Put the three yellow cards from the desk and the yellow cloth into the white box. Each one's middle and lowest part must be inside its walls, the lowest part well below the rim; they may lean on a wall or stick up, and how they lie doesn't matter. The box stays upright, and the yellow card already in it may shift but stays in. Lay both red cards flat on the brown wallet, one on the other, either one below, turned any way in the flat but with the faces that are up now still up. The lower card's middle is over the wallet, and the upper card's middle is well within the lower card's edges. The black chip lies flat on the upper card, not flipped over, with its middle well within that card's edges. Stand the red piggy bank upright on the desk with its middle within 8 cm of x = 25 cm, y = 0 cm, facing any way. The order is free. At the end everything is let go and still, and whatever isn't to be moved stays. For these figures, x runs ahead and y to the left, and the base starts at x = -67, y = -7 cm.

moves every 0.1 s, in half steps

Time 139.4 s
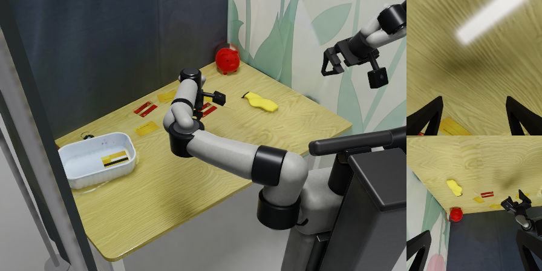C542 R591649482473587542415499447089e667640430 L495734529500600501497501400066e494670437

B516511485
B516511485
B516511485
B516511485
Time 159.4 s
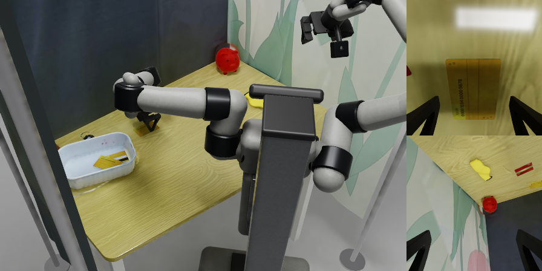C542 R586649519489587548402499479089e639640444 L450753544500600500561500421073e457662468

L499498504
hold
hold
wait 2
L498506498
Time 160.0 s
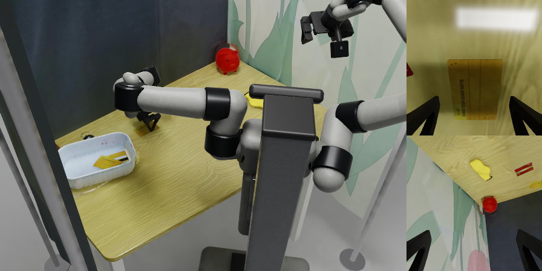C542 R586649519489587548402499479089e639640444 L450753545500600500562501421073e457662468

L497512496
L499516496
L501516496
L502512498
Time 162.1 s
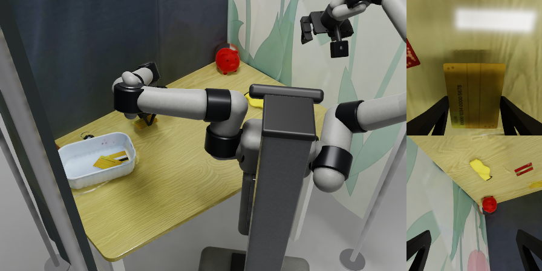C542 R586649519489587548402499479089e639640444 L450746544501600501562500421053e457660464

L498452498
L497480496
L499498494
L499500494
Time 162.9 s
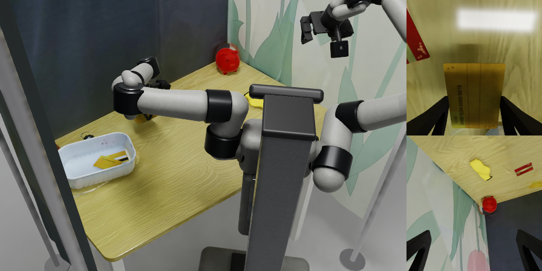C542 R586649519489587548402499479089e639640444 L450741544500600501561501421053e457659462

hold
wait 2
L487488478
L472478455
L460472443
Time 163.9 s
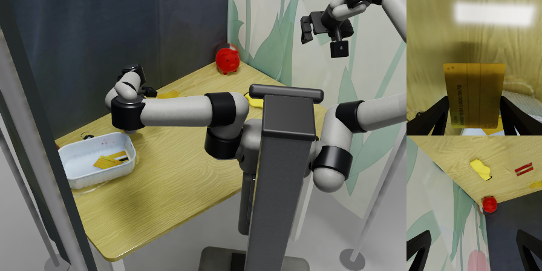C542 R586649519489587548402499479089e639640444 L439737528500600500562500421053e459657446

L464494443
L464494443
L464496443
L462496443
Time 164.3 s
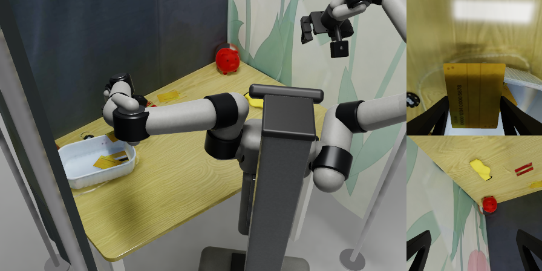C542 R586649519489587548402499479089e639640444 L431737514500600500561500421053e462657435

L459496441
L460502443
L457508441
L465528450
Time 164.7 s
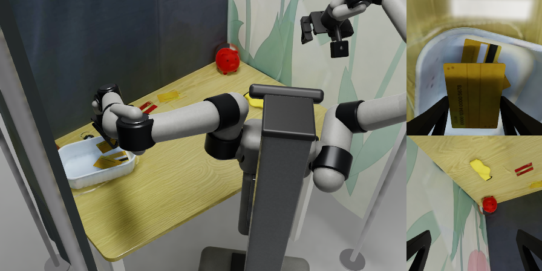C542 R586649519489587548402499479089e639640444 L426738504500600500561499421053e465657428

L468544462
L473554469
L476556473
L486542490
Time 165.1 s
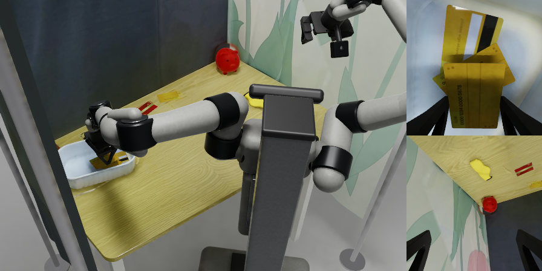C542 R586649519489587548402499479089e639640444 L420750495499600500562500422053e466658428

L497524505
L500506514504502499514
L499498508502500500513
L499486504502500500511
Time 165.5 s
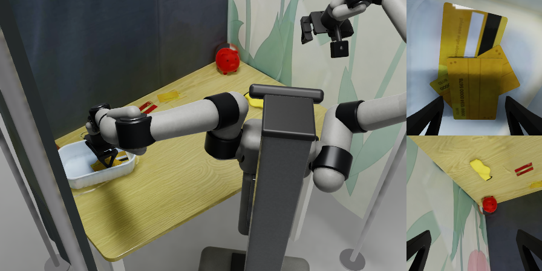C542 R586649519489587548402499479089e639640444 L419752495499600500561500421065e465658429

L499476504
L499458504
L501448504
L499436506
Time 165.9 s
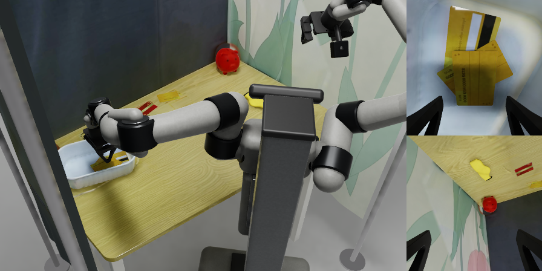C542 R586649519489587548402499479089e639640444 L420744496500600500561500421065e466657426

L498434502
L498458502
L498486502
hold
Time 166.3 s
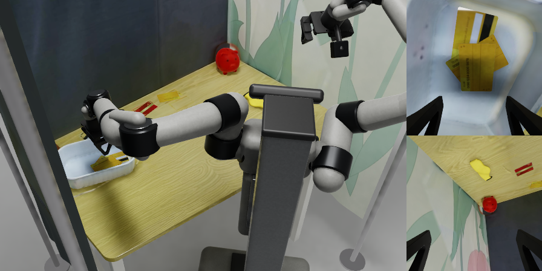C542 R586649519489587548402499479089e639640444 L419737496499600501561501421065e468657424

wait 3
L519496522498498502508
L540494543499498504508
L553494559499500504500
L551496562497500505500
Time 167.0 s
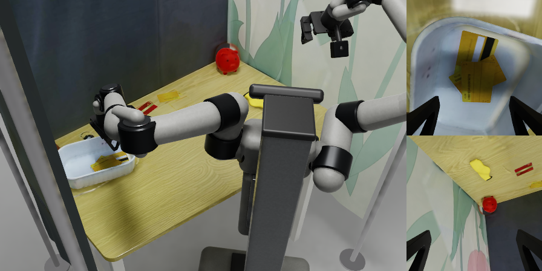C542 R586649519489587548402499479089e639640444 L426737503497600498564501423073e466657427

L550498558497500505500
L555498561496500503500
L555498559496500503500
L555500561496500503500
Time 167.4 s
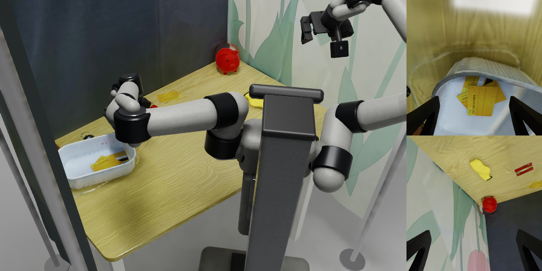C542 R586649519489587548402499479089e639640444 L435736513493600495566501424073e462656435

L559504558498500502500
L558504556499500504500
L560504556496500503500
L560504556496500503500
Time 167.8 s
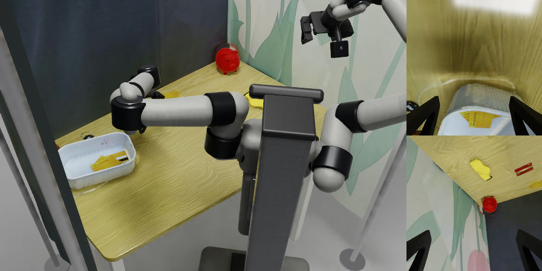C542 R586649519489587548402499479089e639640444 L444737522490599493567501426073e459657445

L562508554496502503500
L564508552496502503500
L565506549496500503500
L564506552496500503500
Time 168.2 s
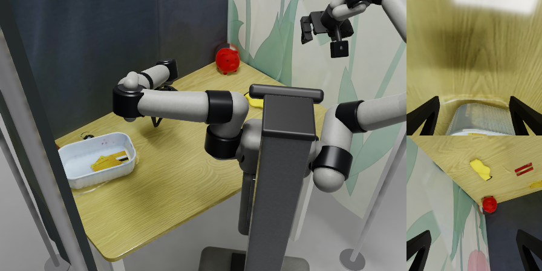C542 R586649519489587548402499479089e639640444 L457738533487599490568501427073e457658461

L564506550496500503500
L562508550494500503500
L559506548494498503500
L560506550494498503500
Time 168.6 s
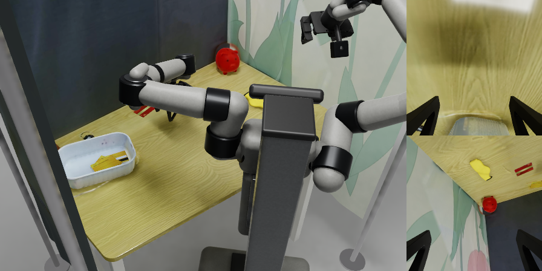C542 R586649519489587548402499479089e639640444 L469739542485598486569500427073e459661476

L558504552497498505500
L558504552497500505500
L560504552497500505500
L560502552497498505500
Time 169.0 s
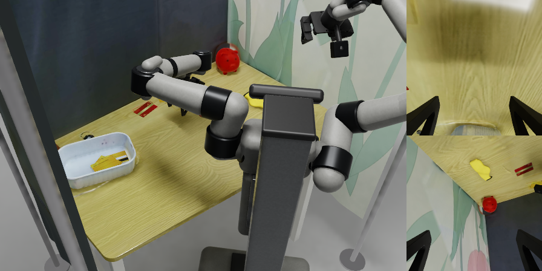C542 R586649519489587548402499479089e639640444 L480740552482597482570500429073e465664491

L562502552
L562502552496500503500
L560502550497498505500e573492562
L562500550497498505500e581490557
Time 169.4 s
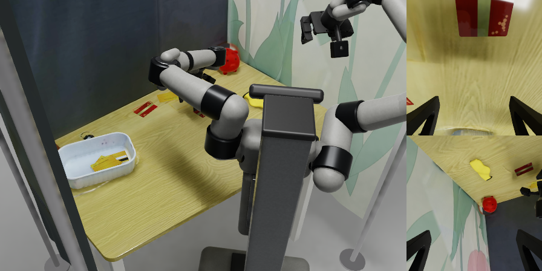C542 R586649519489587548402499479089e639640444 L490742561479595479572500431073e477665504

L566496553499500504500
L566500551496502503500
L541502531
L534512526498502502500
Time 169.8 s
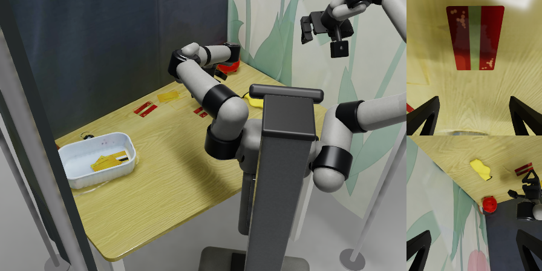C542 R586649519489587548402499479089e639640444 L500743569477595477572500431073e490666512

L526518525
L530524524
L524518511496500499500e540500514
L509516509e529496508
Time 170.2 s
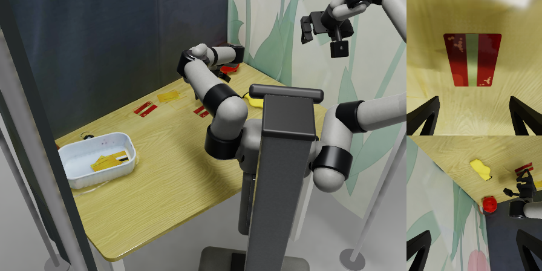C542 R586649519489587548402499479089e639640444 L503747571477594474573500432073e496668516

L503512510
L505516507
L504520501
L504518499
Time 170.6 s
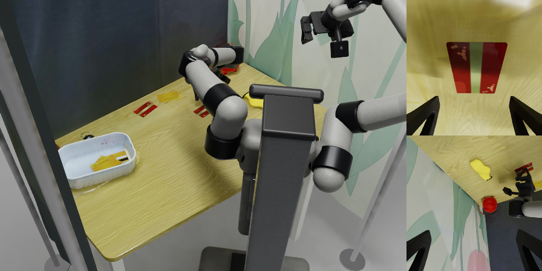C542 R586649519489587548402499479089e639640444 L503750572476594475573501431073e497669516

L504512501
L504510501e510496501
L504512499e514494500
L503510504
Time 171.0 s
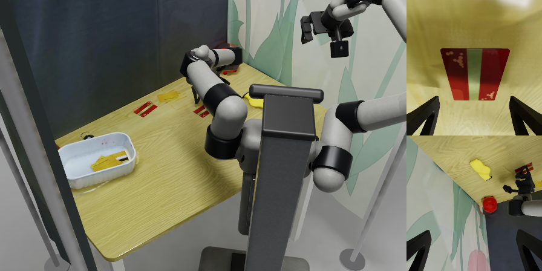C542 R586649519489587548402499479089e639640444 L503753571476594474573500432073e498670517

L507502507
L505500505
L505498505
L505500503
L505500503
L505500503
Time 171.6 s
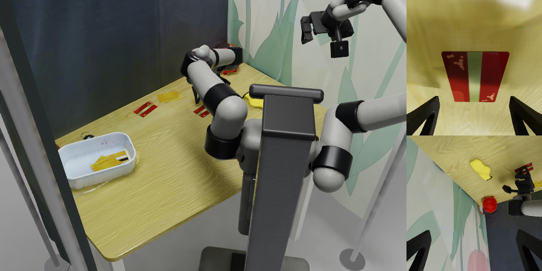C542 R586649519489587548402499479089e639640444 L504753572476594475573500432073e498670517

L503500504
hold
hold
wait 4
L502506500
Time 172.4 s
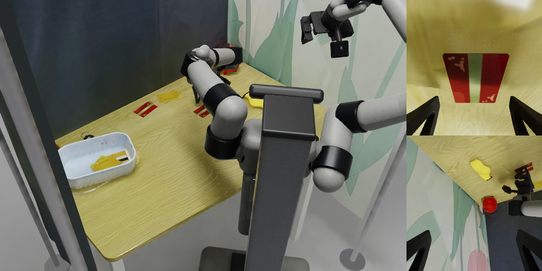C542 R586649519489587548402499479089e639640444 L504753572477594476573500431073e498670517

L504516501
L504518499
L501516496
L499510496
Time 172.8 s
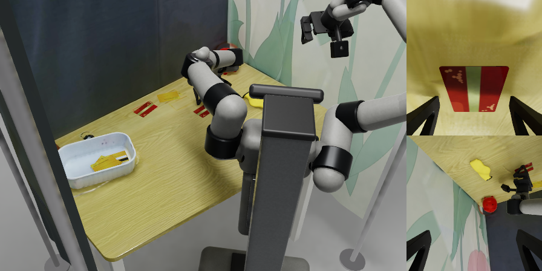C542 R586649519489587548402499479089e639640444 L505756573477594476572500431073e499672518

L498508498
L497508496e512490498
L497508496e516488498
L498506498
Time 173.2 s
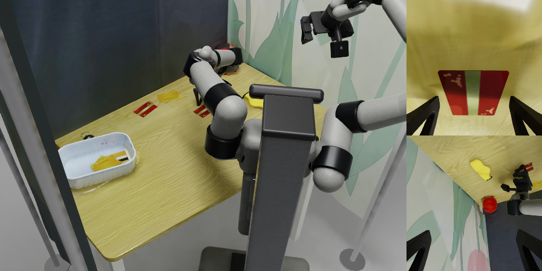C542 R586649519489587548402499479089e639640444 L505756573477594476573500432073e501671518

L498508498
L498508498500502502467
L498508498500502502467
L495508497500502500479
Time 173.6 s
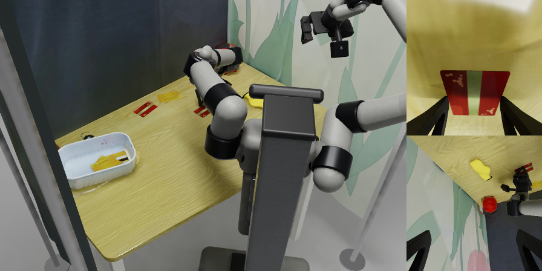C542 R586649519489587548402499479089e639640444 L505756573477595477573501432053e501671518

L495508495498502500487
L497508494498502500487e506498499
L497508494498502500487
L497500492
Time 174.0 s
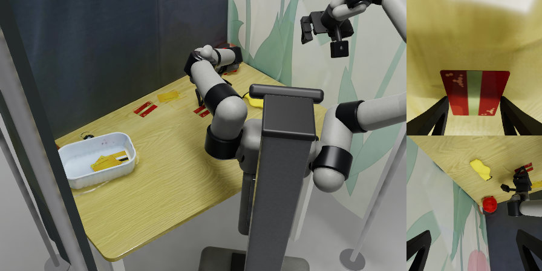C542 R586649519489587548402499479089e639640444 L505756573477595477573501431053e501670518

L497494492
L497466494
L499438496
L503418504
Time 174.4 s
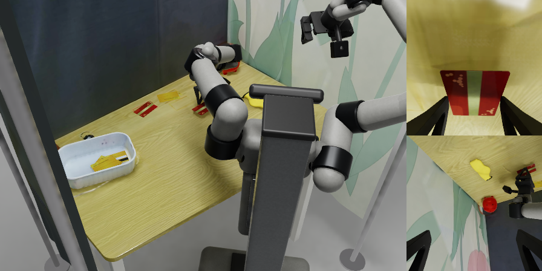C542 R586649519489587548402499479089e639640444 L504750572478594475573499432053e502666516

L503416506e527444474
L500450502e522466483
L507478505
L506494501
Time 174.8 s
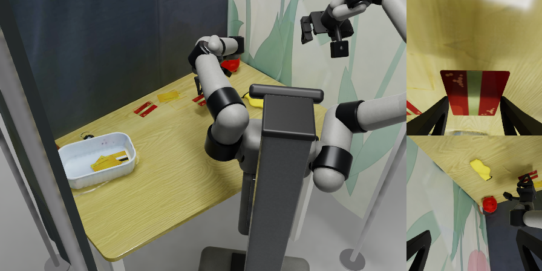C542 R586649519489587548402499479089e639640444 L504742572476594477572501431053e505660513

hold
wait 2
L476496485
L450494473500502500490
L429492468
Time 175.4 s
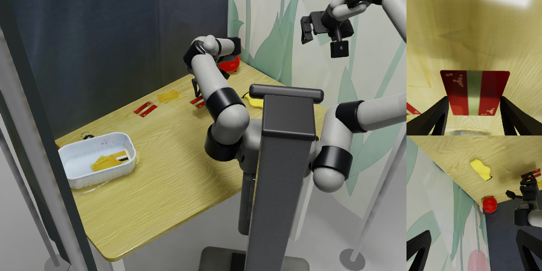C542 R586649519489587548402499479089e639640444 L500742569477594476571500430053e500658511

L423488468500502502490
L431490467
L435490469502504500490
L433490469
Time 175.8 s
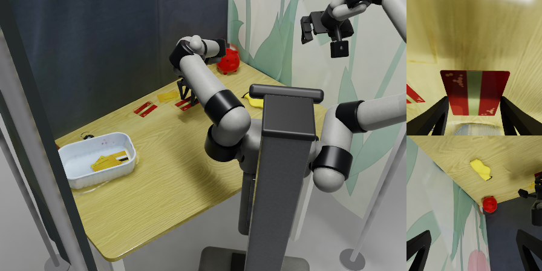C542 R586649519489587548402499479089e639640444 L488741564476594477570500428053e492655505

L433492467502502500490
L433492467500504500490
L433490467
L431488469502504502490
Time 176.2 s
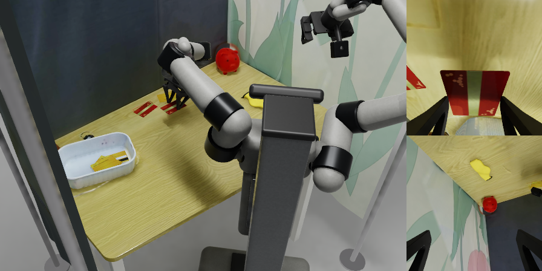C542 R586649519489587548402499479089e639640444 L475740557476594477568500427053e485652497

L433490469
L435492467500504500490
L435492467
L435492467500504500490
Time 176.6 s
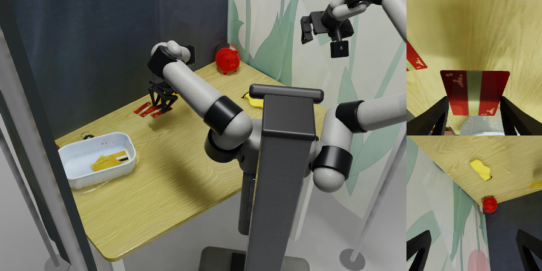C542 R586649519489587548402499479089e639640444 L460739550475594478566500425053e478650487

L435490467
L436490465502504500490
L437492467502504500490e458506447
L437492467500504500490e458512447
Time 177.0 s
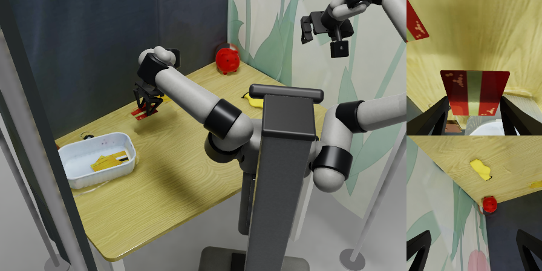C542 R586649519489587548402499479089e639640444 L449737545474594479564501423053e473649479

L434496463500502500490
L434500459498502500490
L436496463500504500490
L435492469
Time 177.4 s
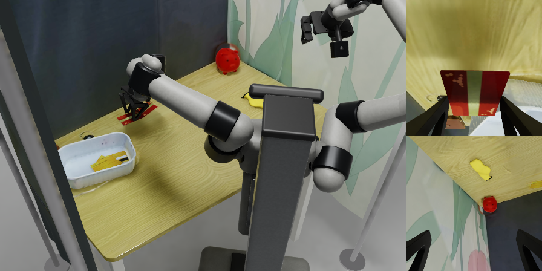C542 R586649519489587548402499479089e639640444 L436737537474594479561500421053e467651470

L428494466502502502490e471518452
L428496464e469522454
L434504459500502498490
L437510456
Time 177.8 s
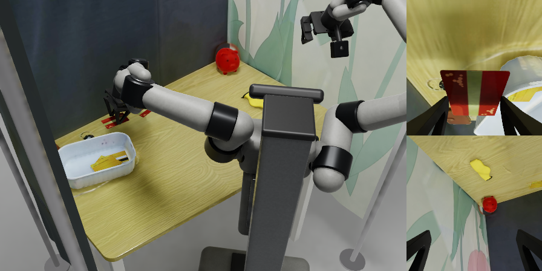C542 R586649519489587548402499479089e639640444 L423736531473595481559501420053e463654462

L430500463500502502490
L430498461
L432500461500502502490
L428498464500502502490
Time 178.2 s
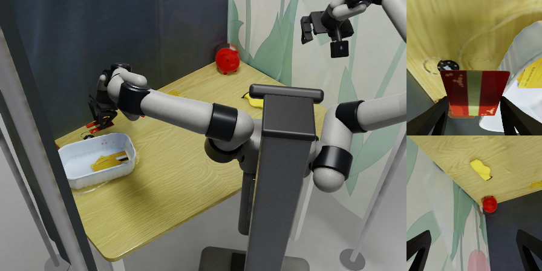C542 R586649519489587548402499479089e639640444 L410736525473594481558501418053e461656458

L428500462500504502490
L430500461e488512484
L430500461500502502490
L429504457
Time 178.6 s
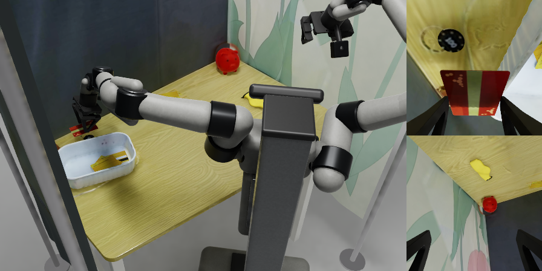C542 R586649519489587548402499479089e639640444 L398736519472594483555501417053e460658456

L429508453496502501490
L430500463
L433498467500504502490
L458500476
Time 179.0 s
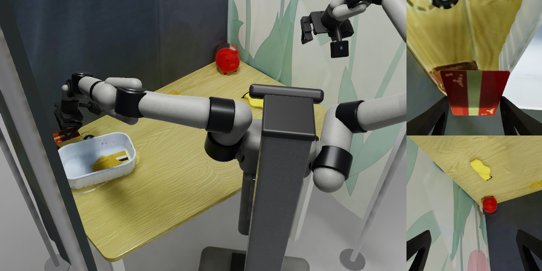C542 R586649519489587548402499479089e639640444 L384736511471594482554500416053e459659459

L467502480
L463500483
L456500476
L476502487
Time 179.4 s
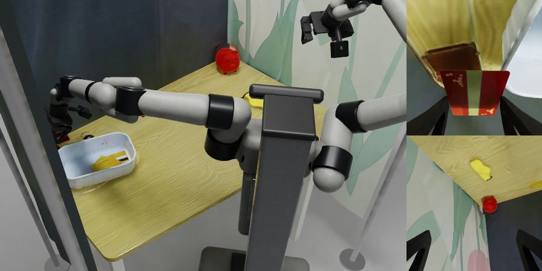C542 R586649519489587548402499479089e640640444 L377736506471594481554500416053e459660461

L485502496502504500490
L484500500
L479498493
L483500492
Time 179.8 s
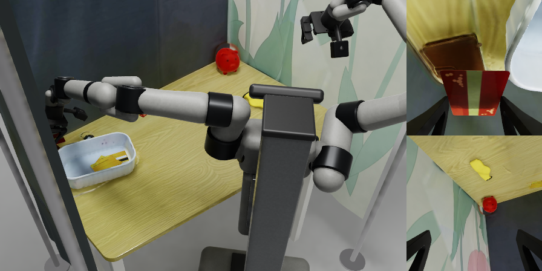C542 R586649519489587548402499479089e640640444 L374736505471594482553500415053e458661463

L488500498
L490498499
L490498497
L490498499
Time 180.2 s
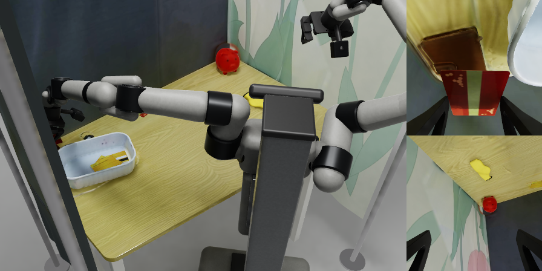C542 R586649519489587548402499479089e640640444 L372736504471594482553500415053e458661465

L490500499
L492500501
L496500503
L499498504
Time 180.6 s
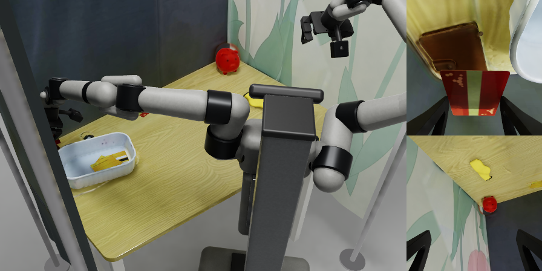C542 R586649519489587548402499479089e640640444 L371736503471594482553500415053e458662466

L499498504
L499498504
L499498504
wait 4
L491516505500502500490
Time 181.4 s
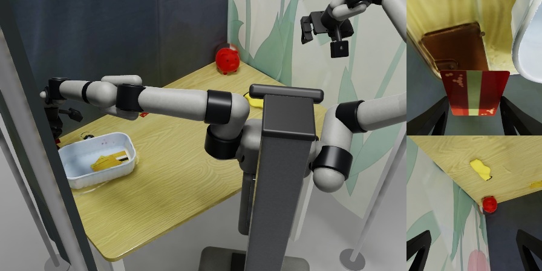C542 R586649519489587548402499479089e640640444 L371736504471594483553501415053e458662467

L481534511
L477546511
L479550511
L488544504
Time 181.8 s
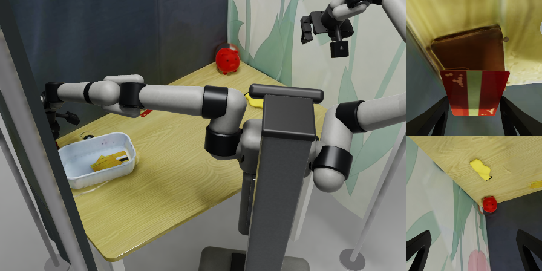C542 R586649519489587548402499479089e640640444 L366744507471594484552502415053e457669478

L497540496
L501530496
L499526496
L500522498
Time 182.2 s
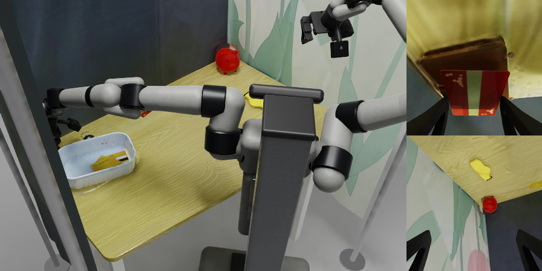C542 R586649519489587548402499479089e640640444 L366750507471594484552501414053e457673481

L500518500
L498508500
L497504496
L500500498498500502514
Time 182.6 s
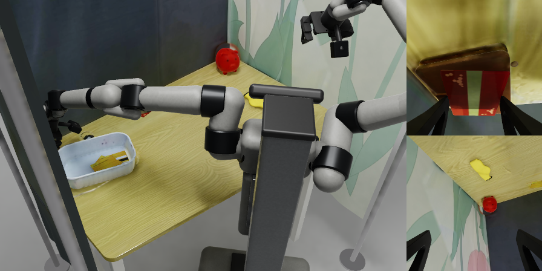C542 R586649519489587548402499479089e640640444 L366752507471594483552501414054e457674482

L500496498498500500510
L500488498498500500508
L500482500
L502460498
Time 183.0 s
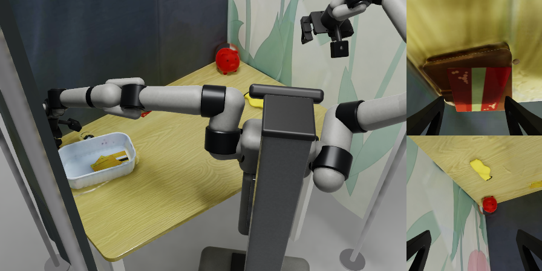C542 R586649519489587548402499479089e640640444 L366750508471594484552501414063e457673481

L505444493
L510432497
L513430494
L509456493
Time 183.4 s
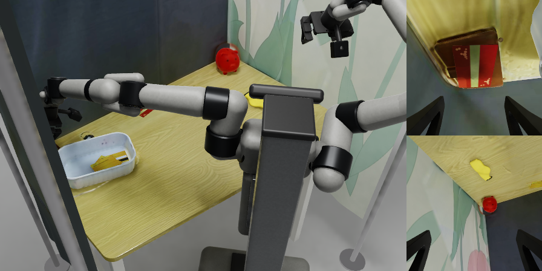C542 R586649519489587548402499479089e640640444 L368738509471594484551501414063e458666475

L501484494
L499500490
L499502492
L499500490
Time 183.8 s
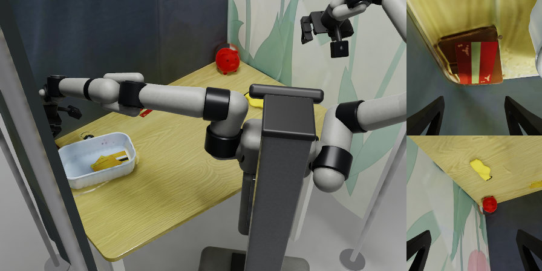C542 R586649519489587548402499479089e640640444 L368737508471594485551502414063e458665474

L499500490
L501500494
L499500496
L499498496
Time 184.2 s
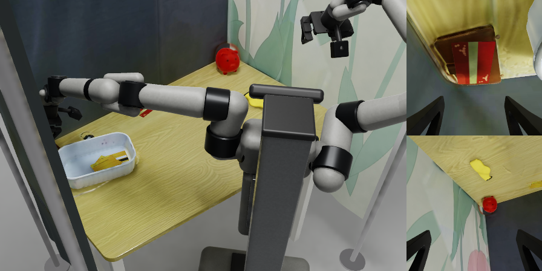C542 R586649519489587548402499479089e640640444 L369737508471594483551501414063e458665474

L499498496
hold
hold
hold
